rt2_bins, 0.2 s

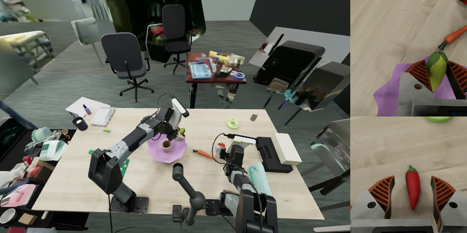R 318 -303 74, 84 -10 -53, -16 -98 -8, 64. L 331 -13 196, 33 -51 -79, -87 -49 -5, 33. Camera -130 -7 877, 66 3 -75, 3 -100 -1

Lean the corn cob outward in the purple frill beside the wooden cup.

0 128 128 128 128 128 128 106 128 128 126 129 130 128 188
